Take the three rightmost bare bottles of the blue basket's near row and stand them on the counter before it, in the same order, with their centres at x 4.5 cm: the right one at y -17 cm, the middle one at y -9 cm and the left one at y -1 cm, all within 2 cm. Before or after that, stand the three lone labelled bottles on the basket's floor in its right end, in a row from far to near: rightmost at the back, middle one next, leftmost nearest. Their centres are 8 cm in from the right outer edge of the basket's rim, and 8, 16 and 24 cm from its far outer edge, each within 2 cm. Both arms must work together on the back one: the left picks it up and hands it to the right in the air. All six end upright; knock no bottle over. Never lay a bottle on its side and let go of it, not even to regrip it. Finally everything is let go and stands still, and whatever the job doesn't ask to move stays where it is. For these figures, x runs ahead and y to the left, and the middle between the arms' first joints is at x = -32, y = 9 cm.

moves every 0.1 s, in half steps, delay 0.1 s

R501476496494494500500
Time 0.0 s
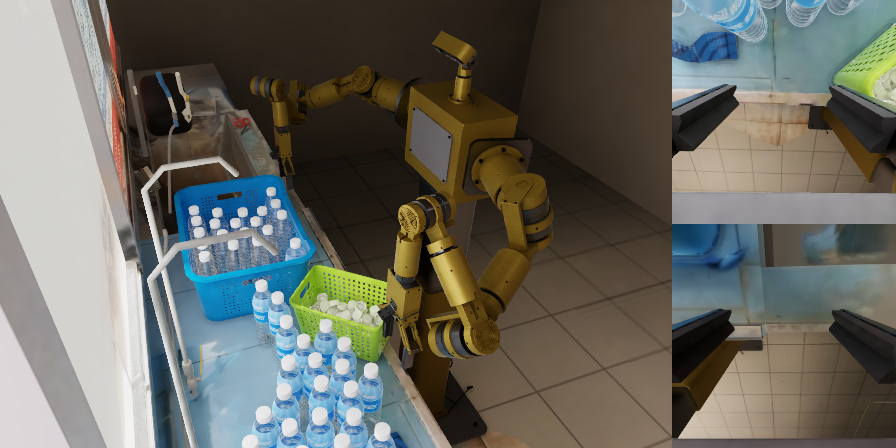C534 R451756686502600499468502595092e460701737 L533741464499600498464501593089e567694435

R502450494489486502500
R499416491481480506500e487436542
R499390485474474508500e488416557
R493376491473470510500
R495374485471470509500
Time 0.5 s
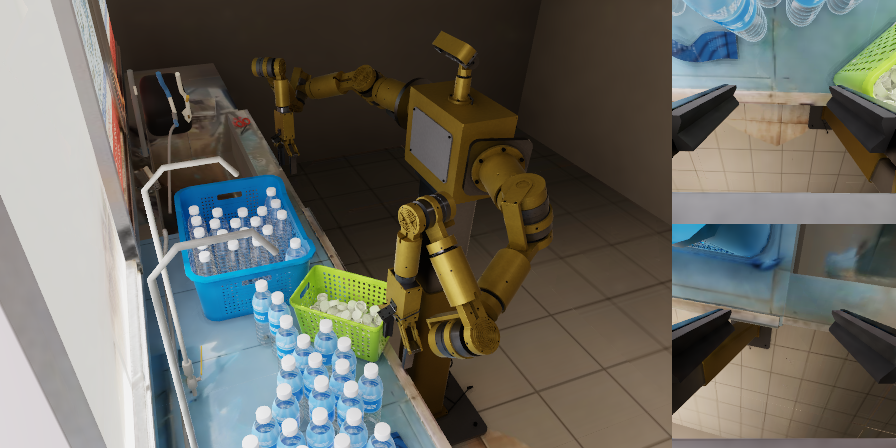C534 R453733681503598479448520583092e458690741 L533741464499600498464501593089e567694435

R493396449477464511493e483442490
R487418417483458517493e471450449
R483450394491458520486
R482482377499458521490
R488490368501456520485
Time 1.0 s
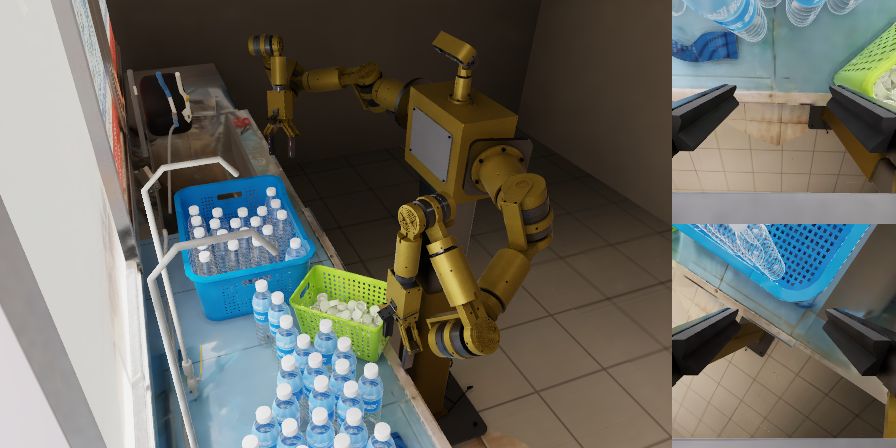C534 R450716659500595468419519555077e452680729 L533741464499600498464501593089e567694435

R489490371501456520491e487466400
R487492374501458520487e495460413
R484494384503460520492
R492496408504470514491
R498496434503478510495
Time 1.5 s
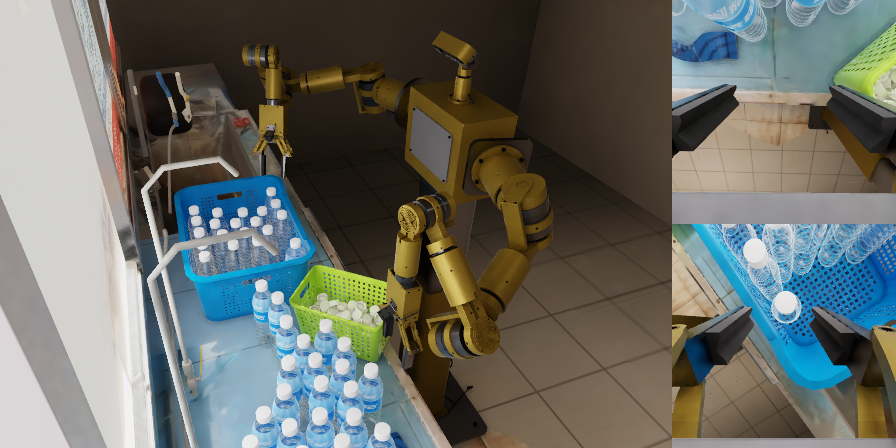C534 R446716631496595469403504524060e450675705 L533741464499600498464501593089e567694435

R497496467501488504500
R501498492
hold
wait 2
R492514516
R485530529
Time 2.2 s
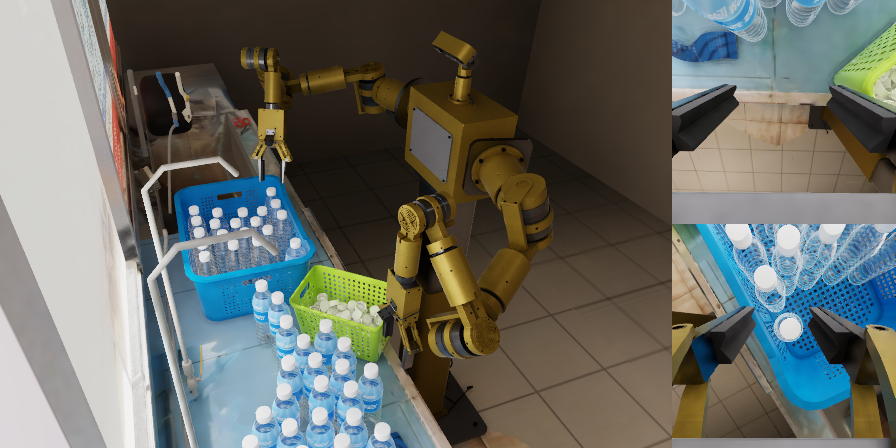C534 R445716624495595469401501517056e450674699 L533741464499600498464501593089e567694435

R487538523502502501492
R494540511502502501492
R499542504500500500492
R501544504
R501528504500500500466
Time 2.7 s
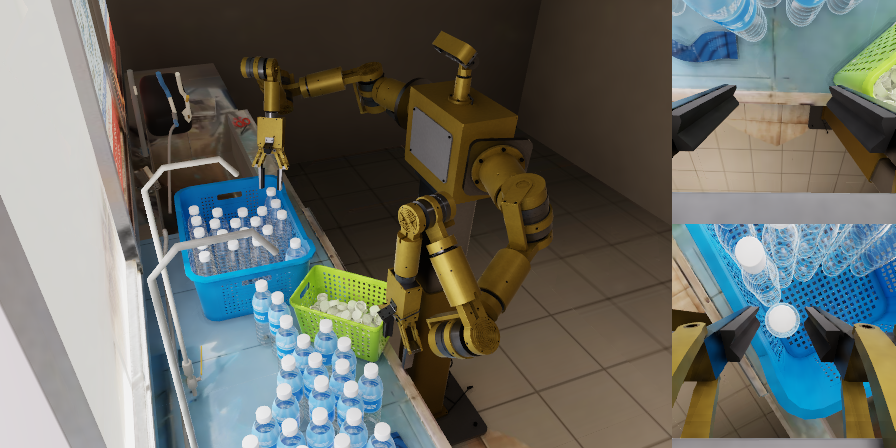C534 R444725627495595469402501517047e450679705 L533741464499600498464501593089e567694435

R501512503500500500468
R499504502500500500480
R499502502500500500485
R499502502502500501485
R500502500502500501485
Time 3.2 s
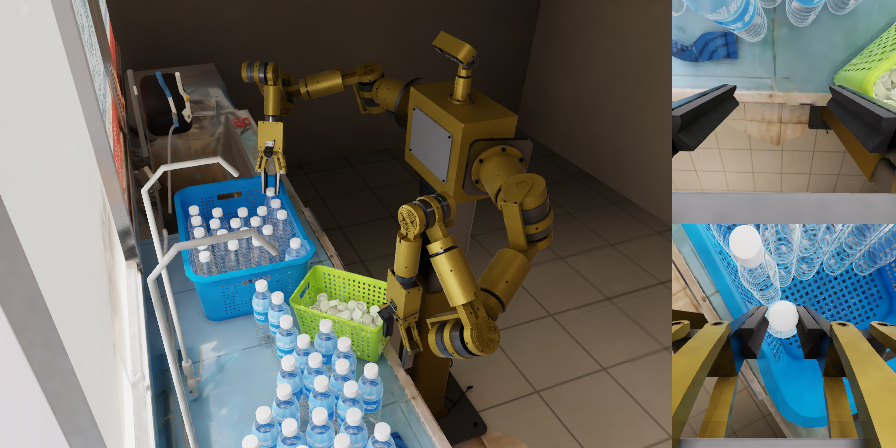C534 R443727628495595468401500517029e451681706 L533741464499600498464501593089e567694435

hold
R500474500
R498448499
R498406495
R500374494
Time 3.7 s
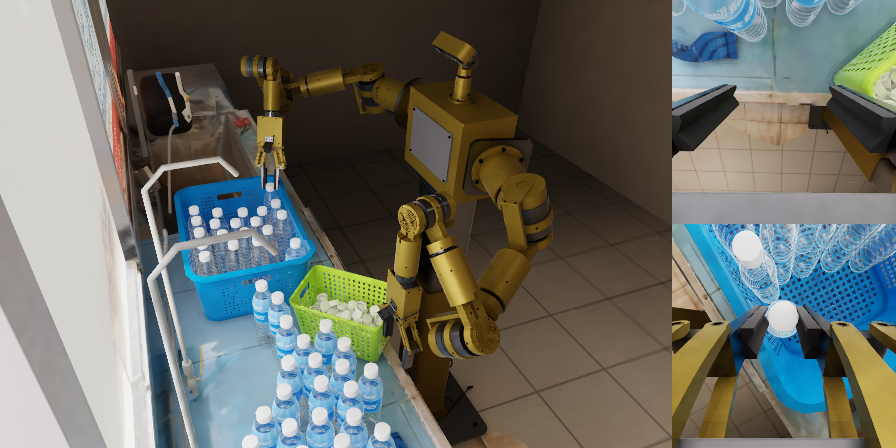C534 R443721629495595471402500518029e450676704 L533741464499600498464501593089e567694435

R498356493
R498352493
R500350494
R500350494e533364484
R538378507e532390501
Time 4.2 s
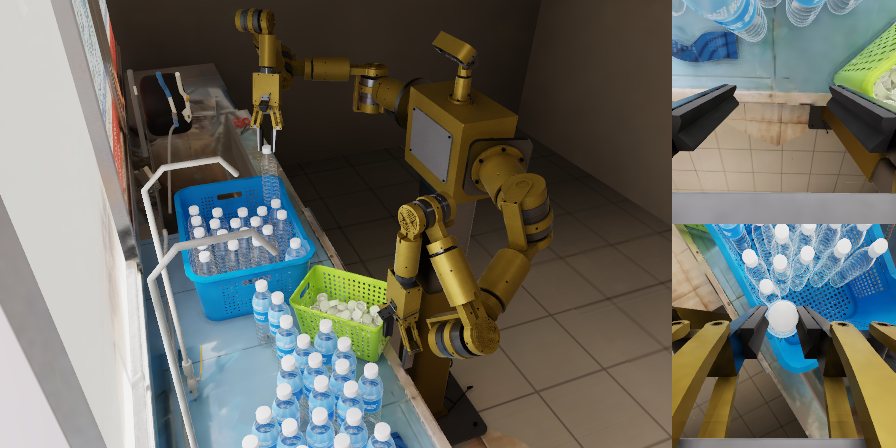C534 R443685628495595471402501517029e453650694 L533741464499600498464501593089e567694435

R573404526
R596458534
R611500540
R575564529e478544531
R540610514e469570552
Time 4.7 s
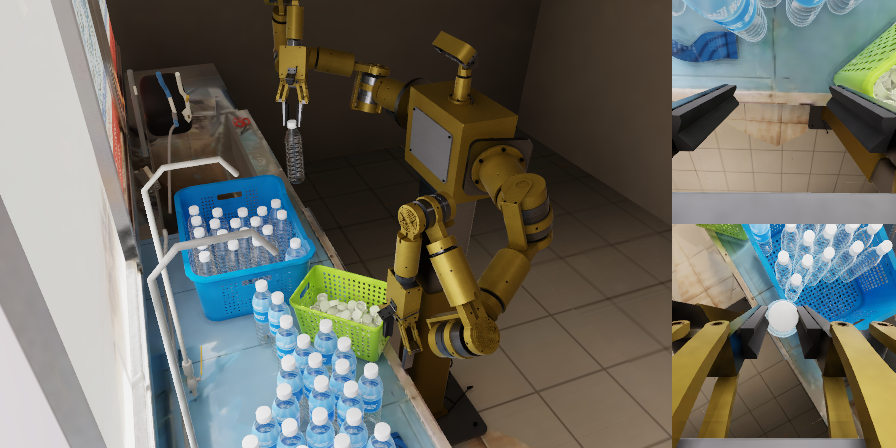C534 R465672635495595469402501518029e456640694 L533741464499600498464501593089e567694435

R507636515
R492644506
R490646503
R492646504e490592562
R494628506e498576559
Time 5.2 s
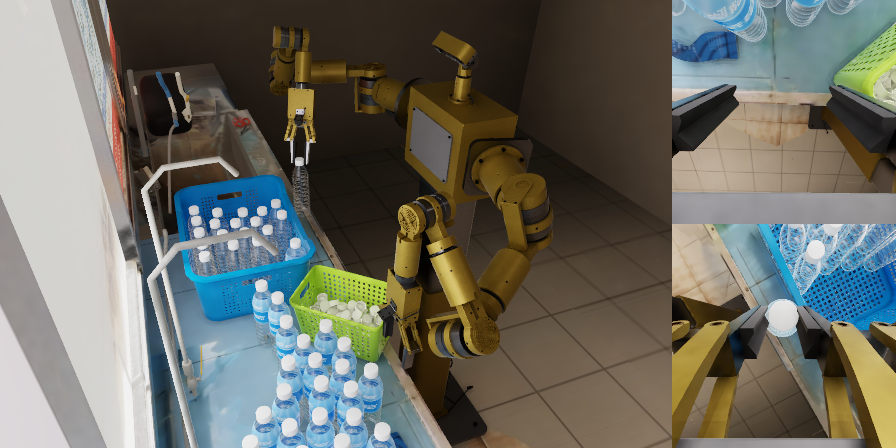C534 R468711635495595468401500517030e450663706 L533741464499600498464501593089e567694435

R492608512
R496576505
R500550506
R501522503
R501506503
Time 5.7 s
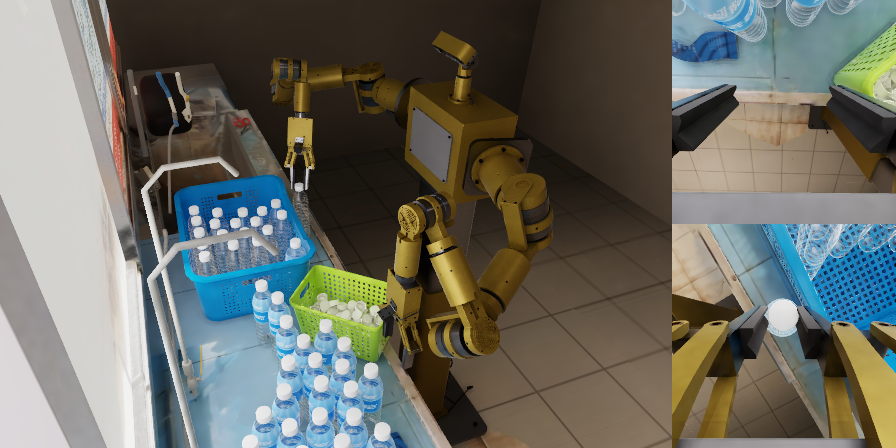C534 R467728636495595469402500517030e450675715 L533741464499600498464501593089e567694435

hold
hold
R498500499500500500519
R498500499500500500519
R500500500500500500515
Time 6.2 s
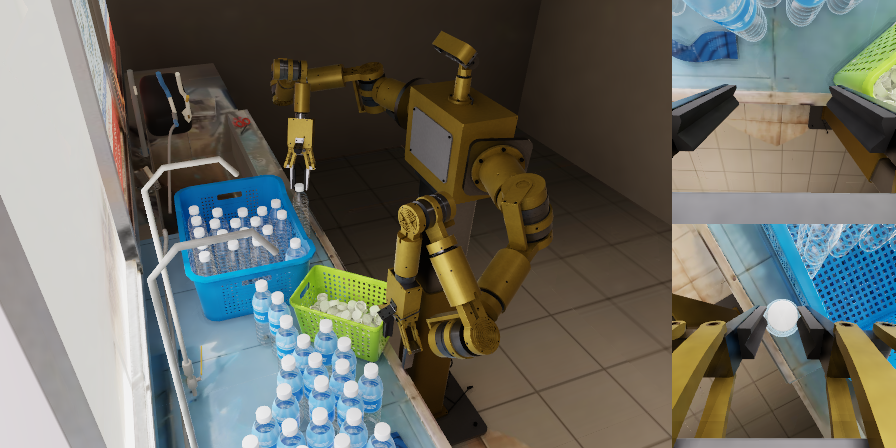C534 R467728636495595469401500517045e450675715 L533741464499600498464501593089e567694435

hold
R500480500
R500462500e496464499
R487444478e497456480
R471434462
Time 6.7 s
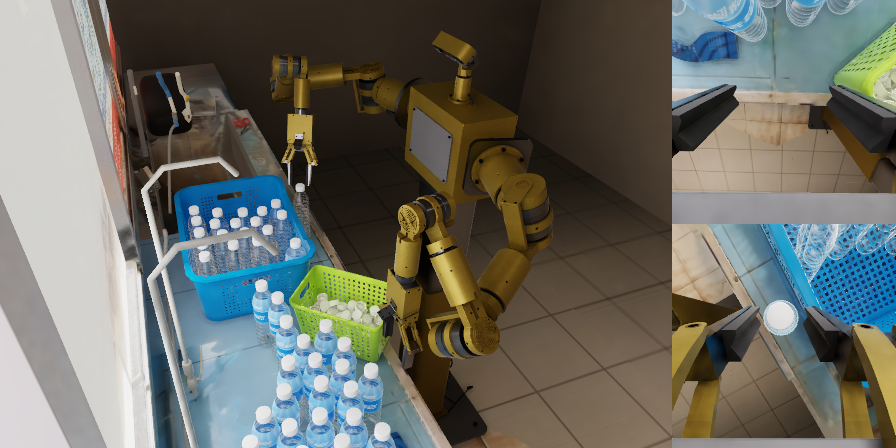C534 R466722635495595470402500517047e450671712 L533741464499600498464501593089e567694435

R458460432
R449490412
R452502413
R455504418
R467502437
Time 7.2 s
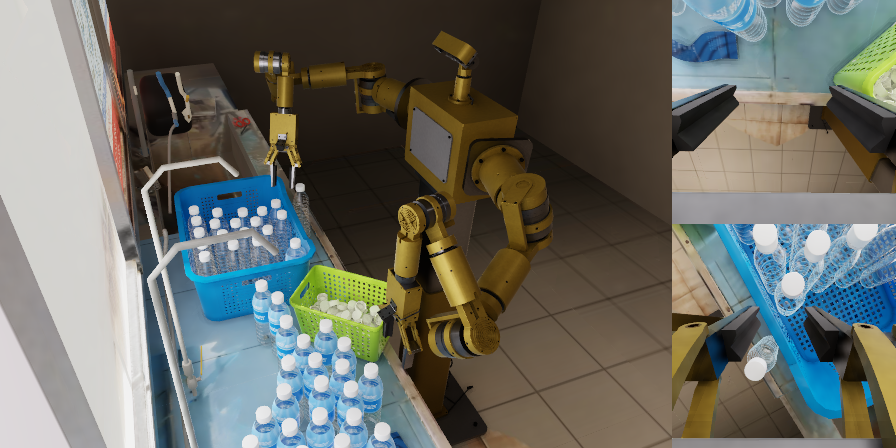C534 R453717617494595469402500517047e450667699 L533741464499600498464501593089e567694435

R478500454
R489500477
R500500494
hold
hold
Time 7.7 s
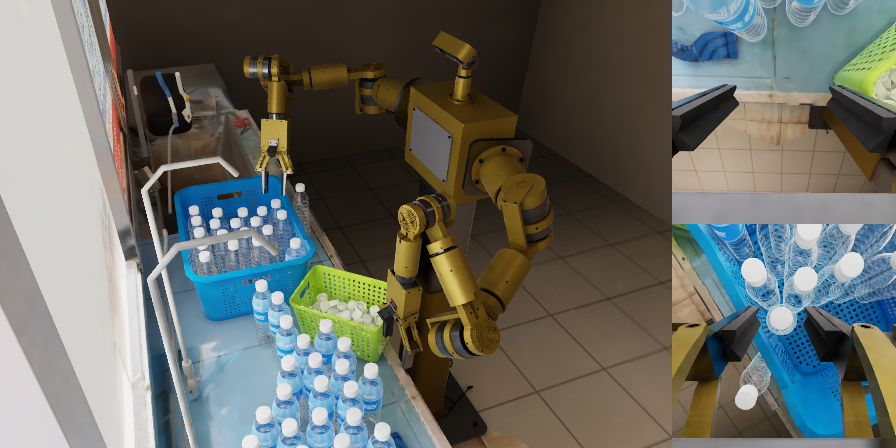C534 R449717609495595469402500518047e452666692 L533741464499600498464501593089e567694435

R500522500
R502544501
R503550503
R501546503
R499528502501502498467
R499512502501502498467
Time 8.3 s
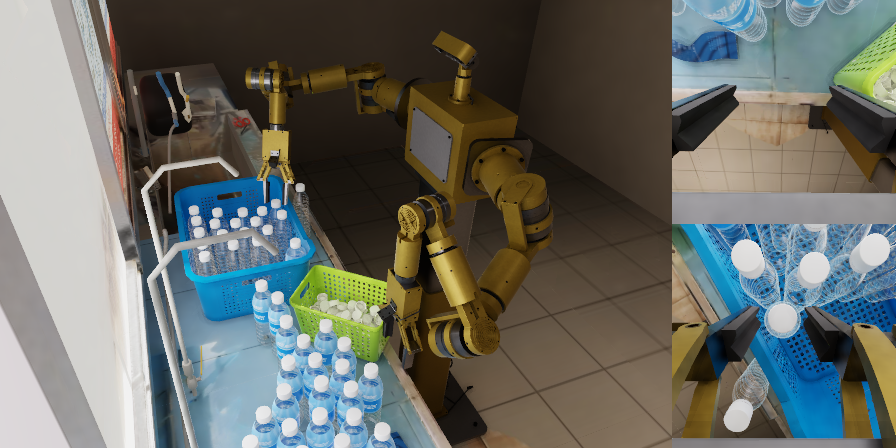C534 R449727609495595469401500517041e451671694 L533741464499600498464501593089e567694435

R500504500500500500478
R500502500500500500485
R499502502500500500485
R499502502500500500485
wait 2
R502478505
R506452508
R503412503
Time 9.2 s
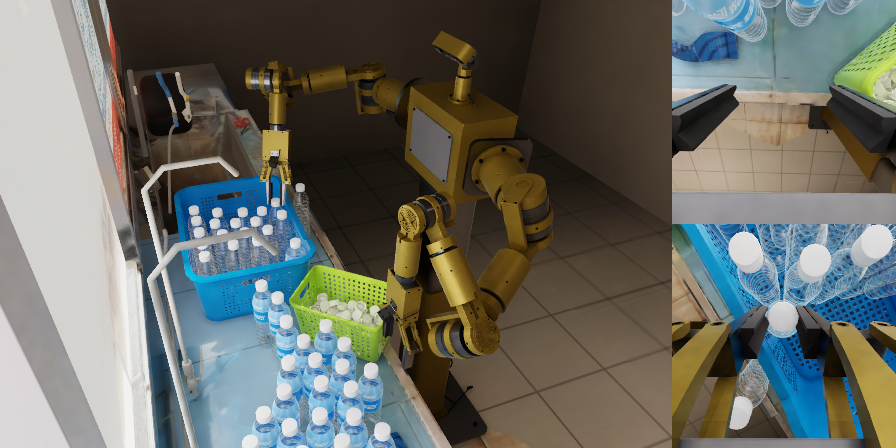C534 R449724611495595470402500518029e452667693 L533741464499600498464501593089e567694435

R501382498
R498364493
R498358493
R500358494
R502358494
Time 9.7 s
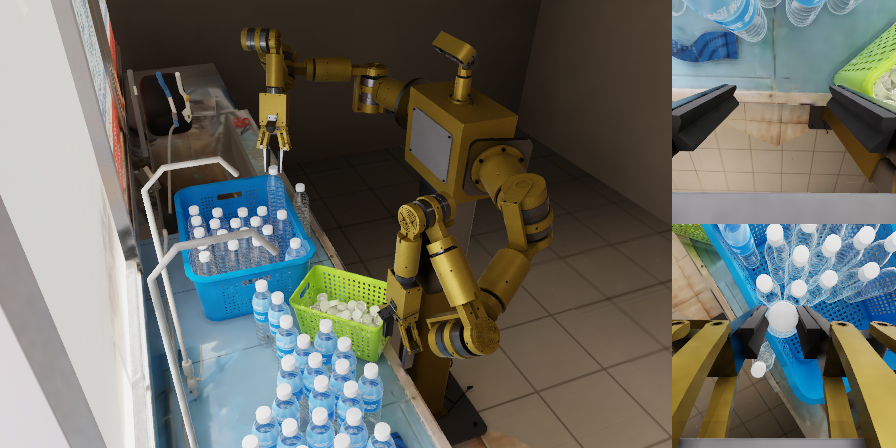C534 R449691611495595470402501518029e456647687 L533741464499600498464501593089e567694435

R511360498
R523362500
R567412513
R608458526
R598522529
